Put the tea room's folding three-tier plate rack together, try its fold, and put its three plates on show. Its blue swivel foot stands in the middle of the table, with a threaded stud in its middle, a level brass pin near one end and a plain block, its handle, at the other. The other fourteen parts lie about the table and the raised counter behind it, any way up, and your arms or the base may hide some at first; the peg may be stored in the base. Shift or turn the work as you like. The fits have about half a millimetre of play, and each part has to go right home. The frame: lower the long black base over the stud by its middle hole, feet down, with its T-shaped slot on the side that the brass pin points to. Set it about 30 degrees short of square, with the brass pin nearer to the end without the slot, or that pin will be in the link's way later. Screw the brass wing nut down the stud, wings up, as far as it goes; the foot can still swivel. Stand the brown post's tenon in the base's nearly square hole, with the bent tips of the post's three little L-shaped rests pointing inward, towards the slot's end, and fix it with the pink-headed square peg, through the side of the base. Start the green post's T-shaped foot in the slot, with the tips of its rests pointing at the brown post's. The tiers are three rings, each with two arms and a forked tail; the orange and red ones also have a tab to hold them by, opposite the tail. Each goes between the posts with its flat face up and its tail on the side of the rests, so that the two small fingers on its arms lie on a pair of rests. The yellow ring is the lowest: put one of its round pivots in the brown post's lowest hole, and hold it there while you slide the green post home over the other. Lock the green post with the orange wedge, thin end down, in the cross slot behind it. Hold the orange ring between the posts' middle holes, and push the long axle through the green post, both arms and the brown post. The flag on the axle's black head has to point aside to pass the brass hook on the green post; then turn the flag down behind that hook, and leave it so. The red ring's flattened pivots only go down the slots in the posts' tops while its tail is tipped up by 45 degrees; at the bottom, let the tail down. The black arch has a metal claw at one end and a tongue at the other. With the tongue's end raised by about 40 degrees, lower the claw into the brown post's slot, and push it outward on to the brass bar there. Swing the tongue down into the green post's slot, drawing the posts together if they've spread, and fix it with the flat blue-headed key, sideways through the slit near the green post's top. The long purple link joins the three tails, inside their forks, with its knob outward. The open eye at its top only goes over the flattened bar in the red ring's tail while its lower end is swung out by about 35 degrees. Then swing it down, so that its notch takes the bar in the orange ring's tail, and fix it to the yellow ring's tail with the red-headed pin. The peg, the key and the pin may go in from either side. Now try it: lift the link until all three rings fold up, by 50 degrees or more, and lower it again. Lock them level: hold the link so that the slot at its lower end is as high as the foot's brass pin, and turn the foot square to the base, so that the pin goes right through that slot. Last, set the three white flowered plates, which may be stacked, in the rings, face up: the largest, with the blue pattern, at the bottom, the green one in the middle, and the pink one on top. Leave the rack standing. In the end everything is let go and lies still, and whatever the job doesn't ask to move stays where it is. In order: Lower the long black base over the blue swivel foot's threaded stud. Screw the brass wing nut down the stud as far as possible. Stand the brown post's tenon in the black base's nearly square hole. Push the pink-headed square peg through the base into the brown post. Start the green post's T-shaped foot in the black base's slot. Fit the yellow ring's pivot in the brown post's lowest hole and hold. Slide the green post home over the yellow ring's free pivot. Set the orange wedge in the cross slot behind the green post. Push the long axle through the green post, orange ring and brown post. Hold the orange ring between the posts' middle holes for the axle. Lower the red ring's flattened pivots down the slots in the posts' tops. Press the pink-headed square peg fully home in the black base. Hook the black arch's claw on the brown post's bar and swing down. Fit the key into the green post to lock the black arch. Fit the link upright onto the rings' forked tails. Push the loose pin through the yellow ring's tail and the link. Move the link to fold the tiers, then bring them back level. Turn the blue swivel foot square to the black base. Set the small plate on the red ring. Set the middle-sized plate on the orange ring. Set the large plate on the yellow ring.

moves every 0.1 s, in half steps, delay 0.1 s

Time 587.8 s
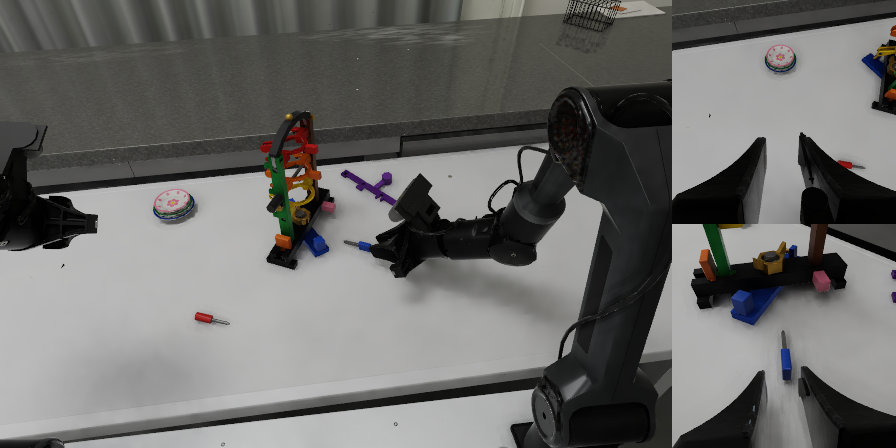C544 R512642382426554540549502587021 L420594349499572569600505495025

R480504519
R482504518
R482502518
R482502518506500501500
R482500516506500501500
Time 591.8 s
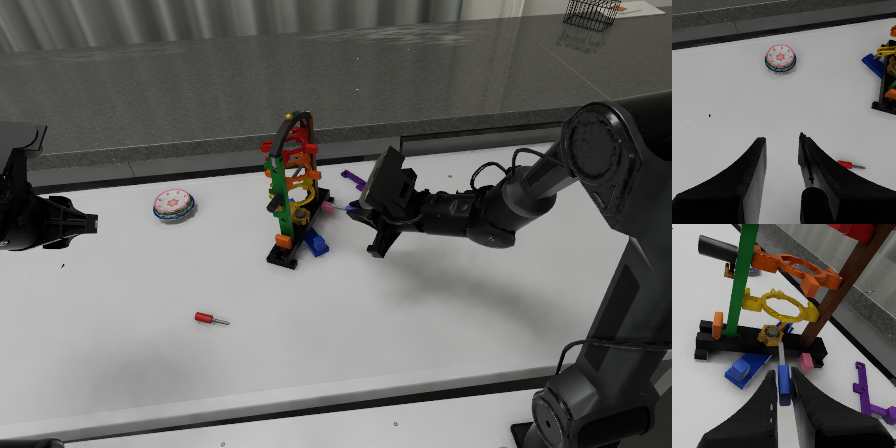C544 R503622384427543553540464584007 L420594349499572569600505496025

R498484496540500481494
R497484494540500481494
R495482493540498481494
R493478493540498483494
R491474491540496483494
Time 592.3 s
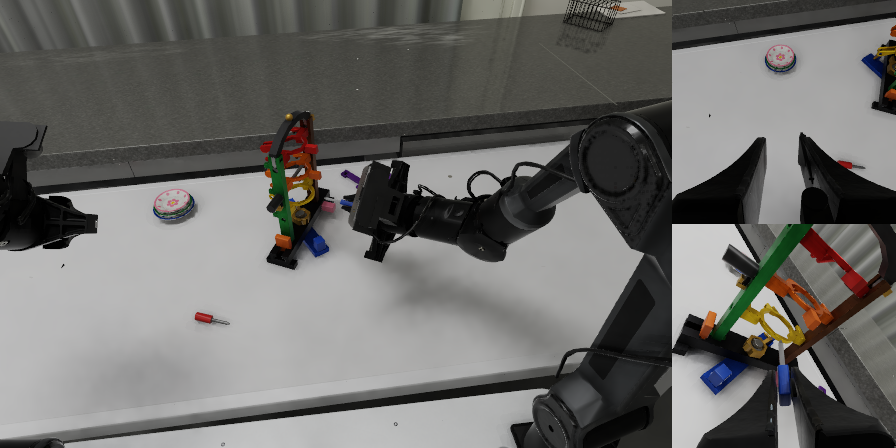C544 R501617383430535563529434569007 L420594349499572569600505496025

R491476493536496485494 L523496519496502499500
R493478493531496488494 L547492536490506497500
R493482493527498490494 L563486550488508498500
R497490494517498494494 L547488536490506499500
R496488497520498495494 L549490532492506499500
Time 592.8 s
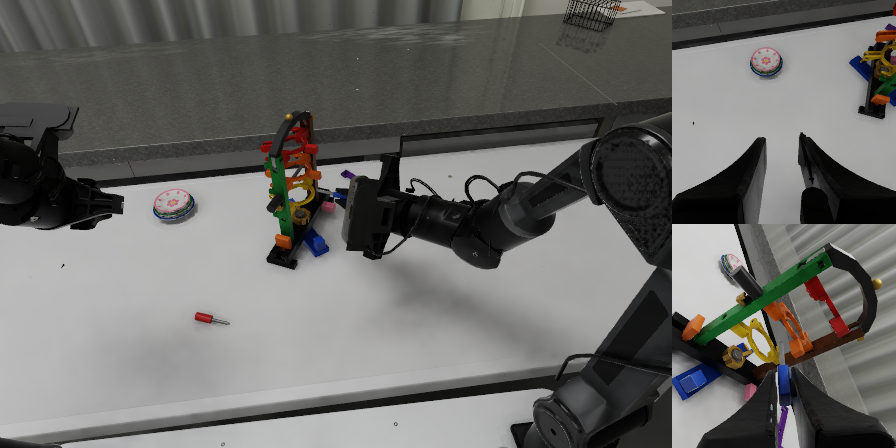C544 R499611381430525567518415550007 L428593357503576565600503492025

R495486495522498495494 L557488533492508499500
R493482493525498493494 L567484538492510499500
R495488495517500494494 L548486526494506501500
R496486497518500496494 L549486522494506501500
R495486495520498495494 L555484523494508503500
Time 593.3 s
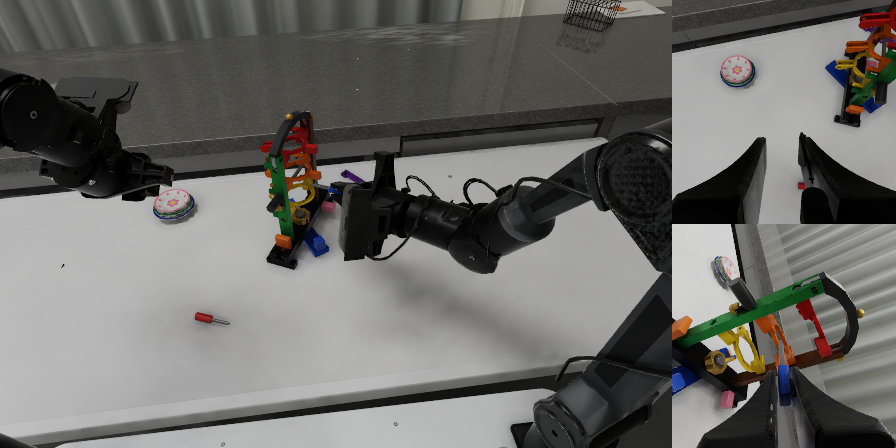C544 R497608380429519568512408537007 L440592365508579561599501486025

R493482493525498493494 L566480530494510503500
R495488495518498496494 L547482518496506502500
R495486495518500496494 L546478516498506500500
R495484495522500495494 L553472517498508500500
R493480493525500493494 L566468524500512500500
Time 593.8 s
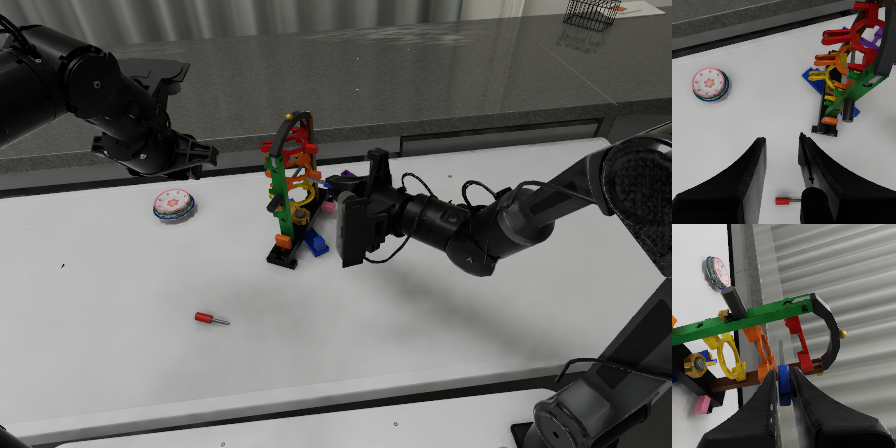C544 R496604378428511569506403522007 L453591372512581557598500480025

R496486497520500495494 L546472514500510500500
R496486497519502493494 L544466514500512500500
R494484497521502493494 L549458518502516498500
R492482497523502493494 L555454521502518498500
R494486499518502496494 L544458512502516498500
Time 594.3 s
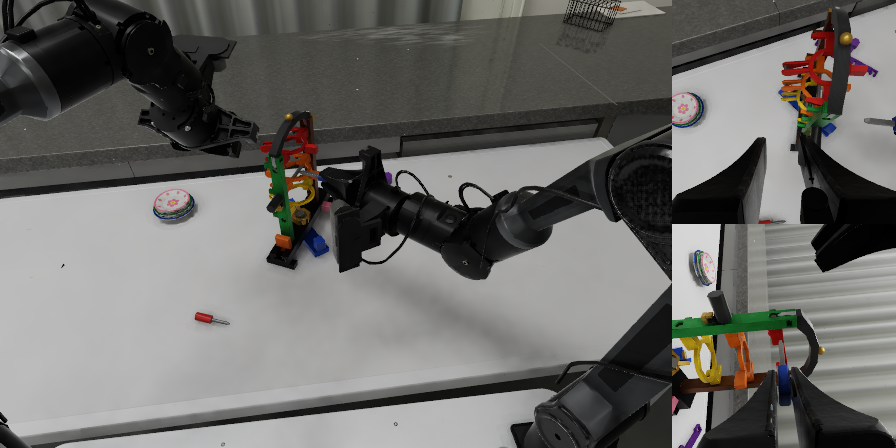C544 R494599377428504569499400505007 L465588381517581556596499472025

R488492504510502499494 L535468508502514498500
R485496508 L531472504504512498500
R483498510 L529472502504512498500
R483500512 L524470501503510496500
R483506512 L520466497505508495500
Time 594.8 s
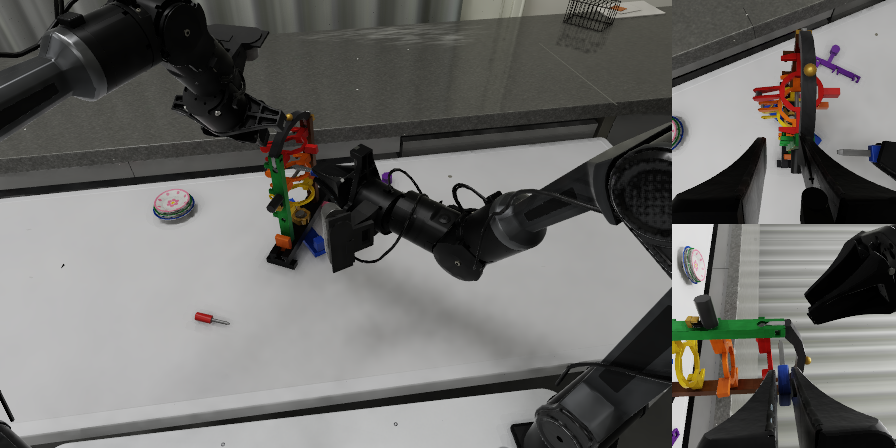C544 R492597377428501569498400499007 L472589386521582554594499466025

R485510512 L515464494505508495500
R488510514 L513462492505506495500
R488512514 L513460492505508495500
R487512512 L513460492505508495500
R489512511 L513460490506506497500
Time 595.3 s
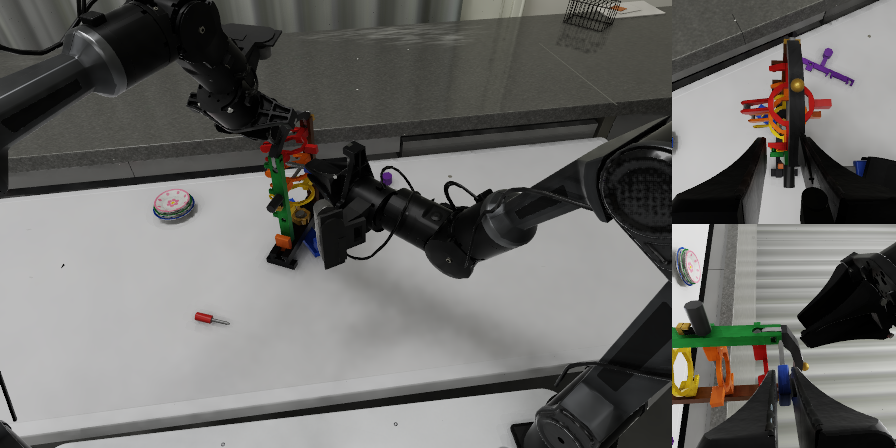C544 R489597378428500569499400499007 L476590388523582553593498463025

R491512511 L506460487506504497500
R493512511 L502460484506504497500
R495512509 L495458480506502497500
R497512508 L495456480506502497500
R497512508 L495456480506502497500
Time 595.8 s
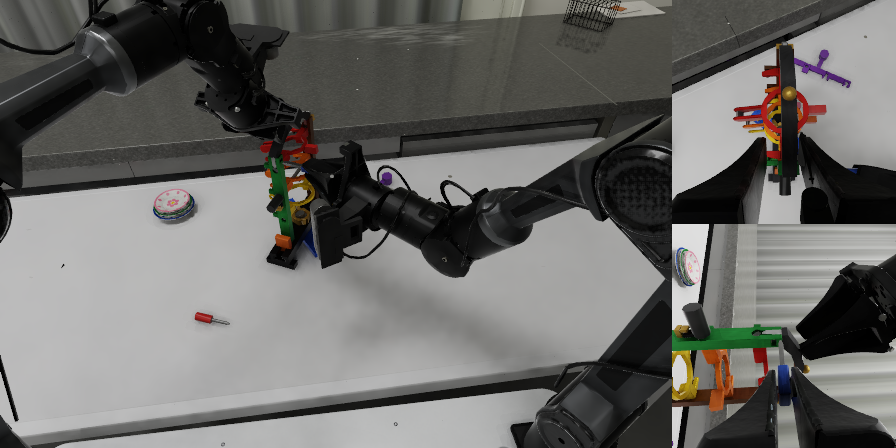C544 R489597378428500570499400499007 L477591389524582552592498461025

R497510506 L495456480506502497500
R499506504 L496460482506502497500
L496470488
L497484494
hold
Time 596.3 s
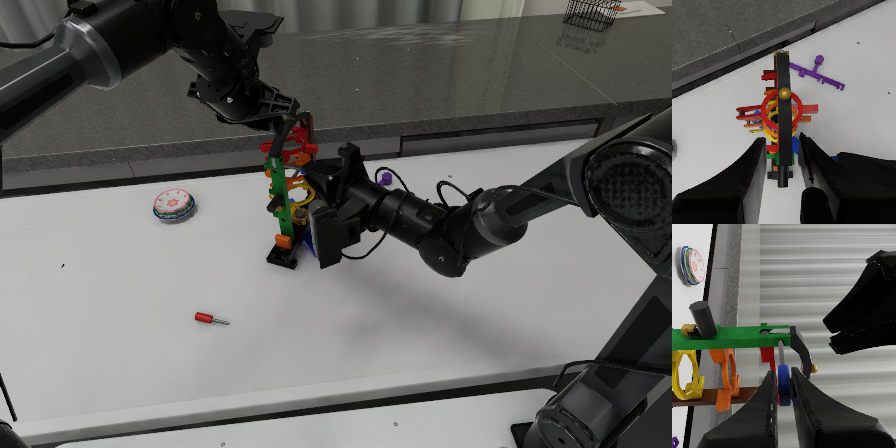C544 R488598379429501570498400500007 L477586387526580554592497461025

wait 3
L505514509
L508524517500498502500
L508524517
L511528521500496500500
L511526523
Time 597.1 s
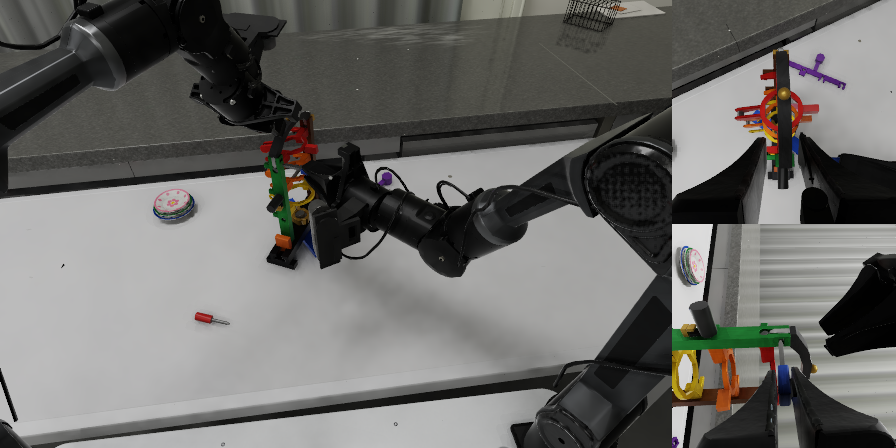C544 R488598379429501570498400500007 L478588388525581554592498461025

L511526521500496500500
L511524519
L508516515
L508512515502496500500
L508512517
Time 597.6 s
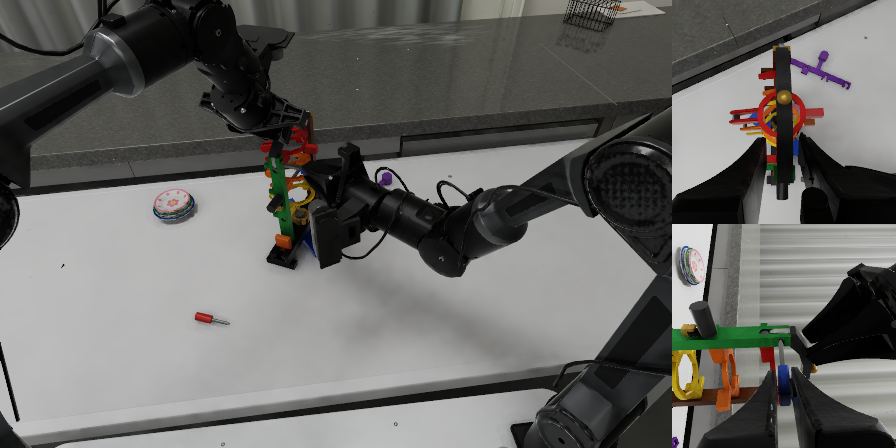C544 R488598379429501570498400500007 L479592390523582553592498462025

L509514519
L508514517502496500500
L506508513
L503502510
L503500508
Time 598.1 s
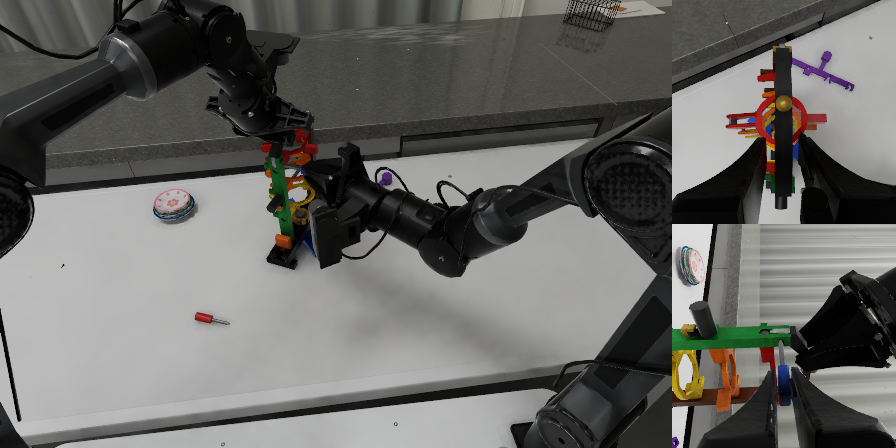C544 R488598379429501570498400500007 L480594392522582553593499463025

L501500508
L503500506
L501500504
hold
hold
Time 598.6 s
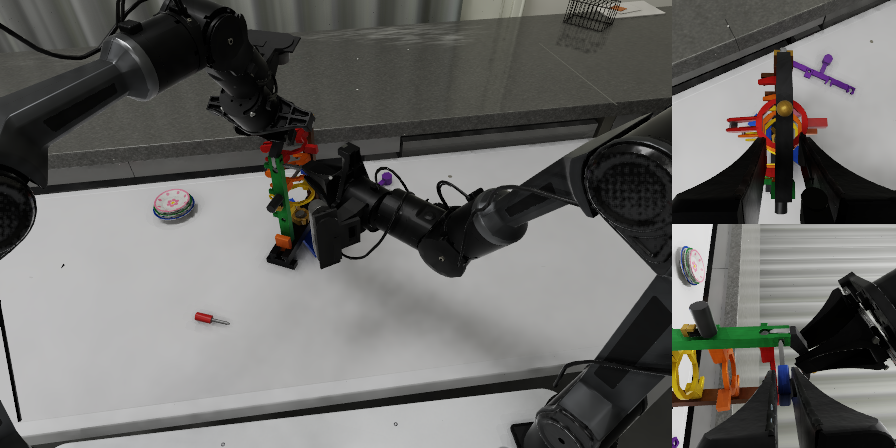C544 R488598379429501570499400500007 L480594392522581554593499464025

L500500500502500500475
L500500500500500500475
L500502500500500500489
L500502498500500500489
L500502498500500500489
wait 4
R500498502
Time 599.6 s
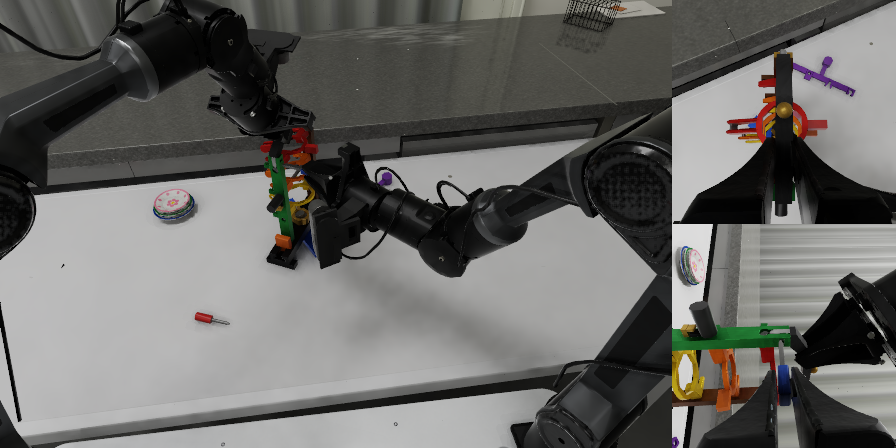C544 R488598379429501570499400500007 L480594393522581555593499464012

R502498504
R502498504
R501498504
hold
R502498504
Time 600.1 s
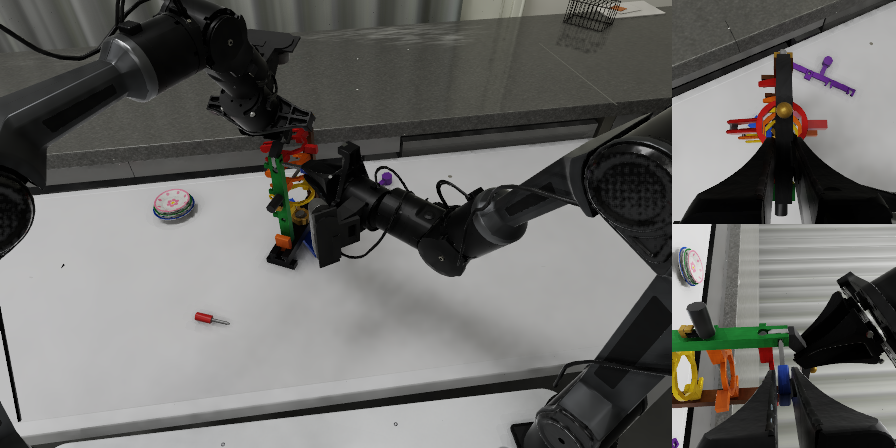C544 R488598379428501570499400501007 L480594393522581555593499464012

R502500504
R502502504
R502502504
R502502504
hold
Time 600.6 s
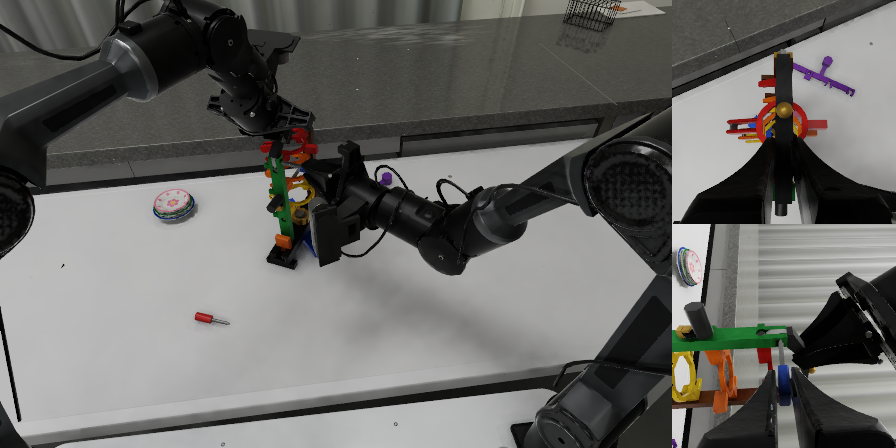C544 R488598379428501570499400500007 L480594393522581555593499464012

hold
hold
hold
hold
hold
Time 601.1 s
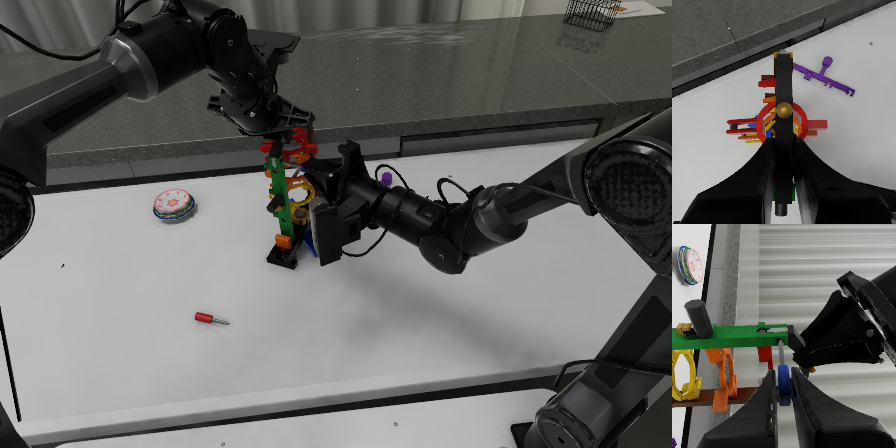C544 R488598380428501570499400500007 L480594393522581555593499464012

hold
hold
R502500500
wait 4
R498500500
R496500501
R494500501
R494500503
R492500503
R492498501
R490498503
R488498504
R490498503
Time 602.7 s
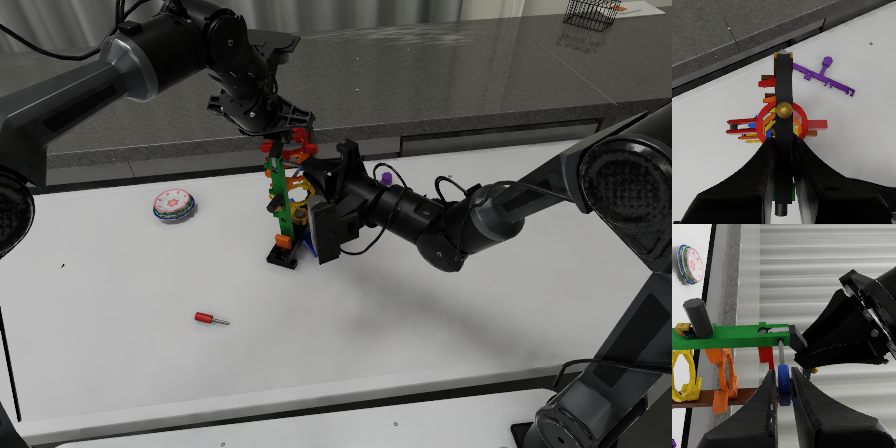C544 R487598381428501570499400501007 L480594393522581555593499464012

R494498501
R496498501
R496498501
R496498501
hold
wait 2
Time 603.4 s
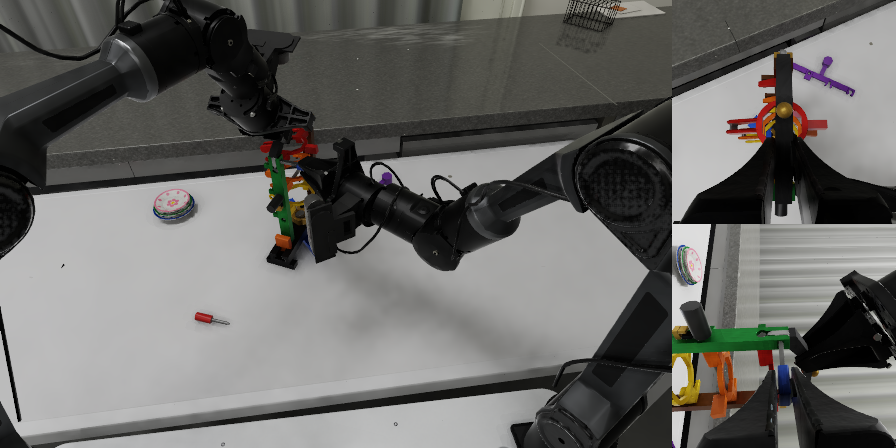C544 R487598381428501570499400501007 L480594393522581555593499464012

hold
hold
R490500501
R480500505
R477500507
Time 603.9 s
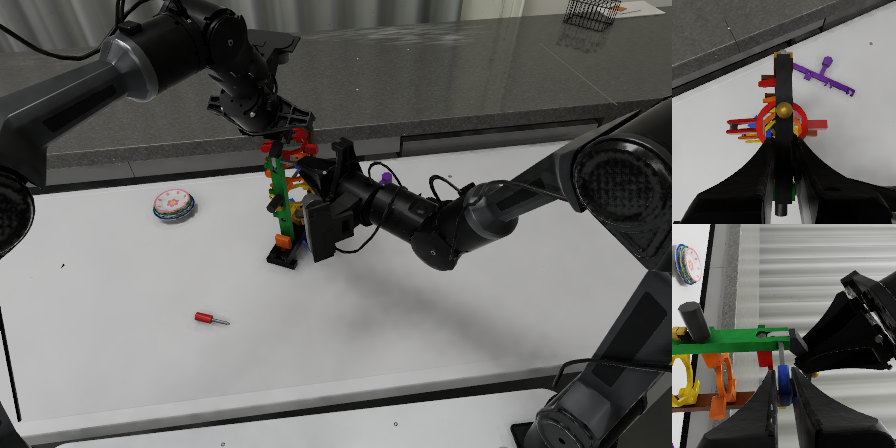C544 R486598381429501570499400501007 L480594393522581555593499464012

R476498505
R478498505
R478498503
R480498503
R480498503
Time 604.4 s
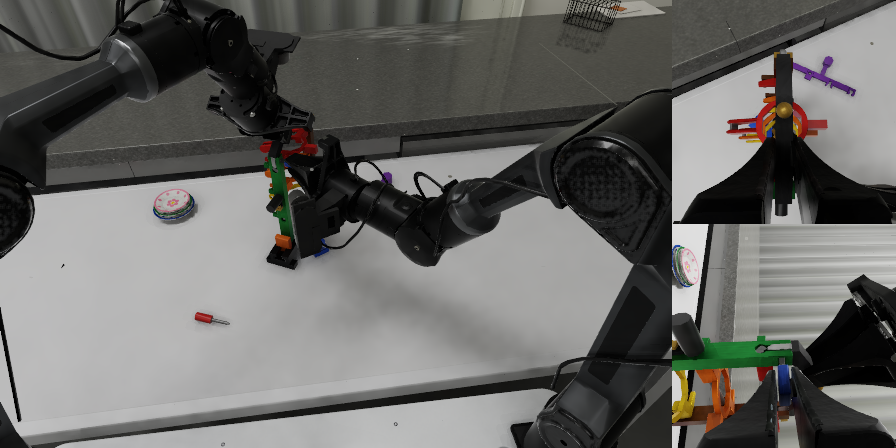C544 R482598384429501571499400501007 L480594393522581555593499464012

R484498500
R490498497
R496498497
R496498497
R496498497
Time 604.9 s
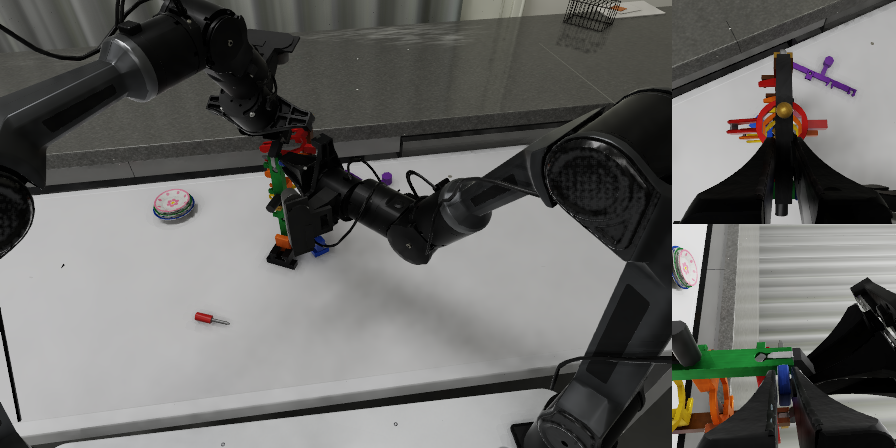C544 R480598384429502571499400501007 L480594393522581555593499464012

R496498497
R496498497
R496498497
R498498496
R498498496
hold
R500498498502498500514
R498498498502498500512
R500498498502498500508
R504500503
R507500507
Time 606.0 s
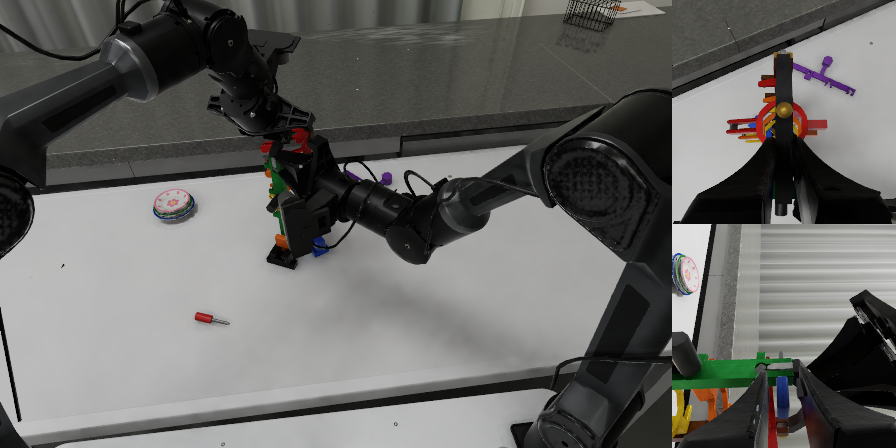C544 R479598383427502569498400500018 L480594393522581555593499464012

R507500505
R504500503
R504500503
R515500494
R528500482
R543504472496502502500
R550504467492502503500
R545506490485506506500
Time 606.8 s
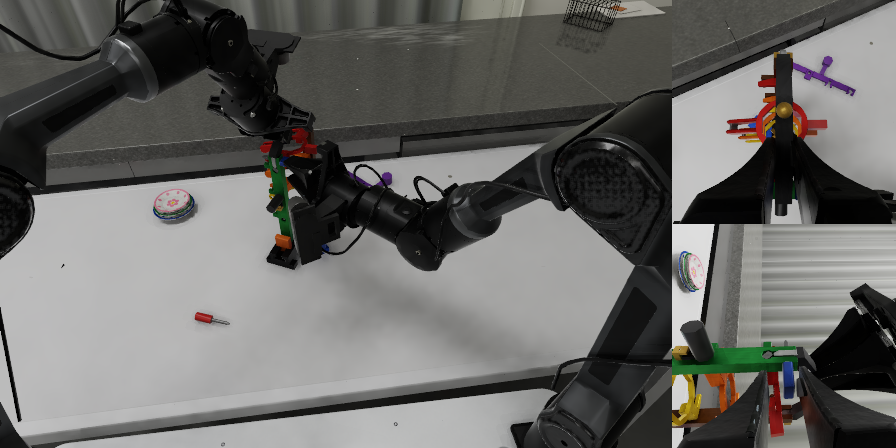C544 R484599380428503570498400502018 L480594393522581555593499464012

R536512511479508509500
R532518528473510510500
R529524535471510510500
R527526537471510510500
R525524541471510510500
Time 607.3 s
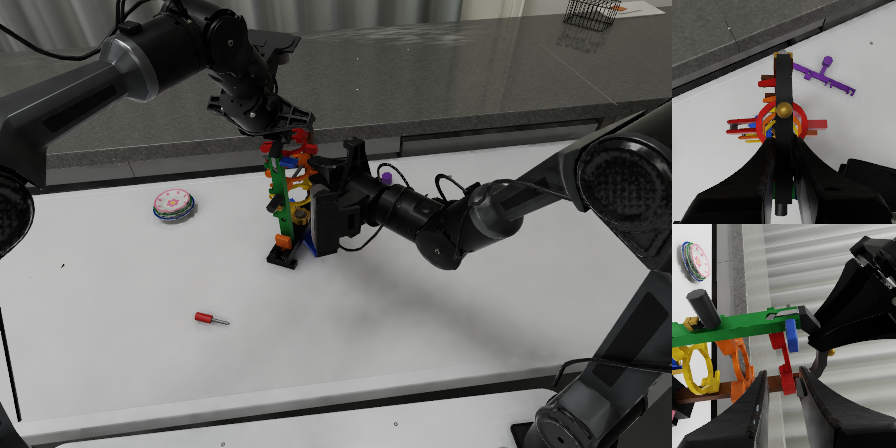C544 R490601384433508573506401515018 L480594393522581555593499464012

R525530541469512510500
R528532543469512510500
R530532543469512510500
R530532543471514510500
R532530542471514510500
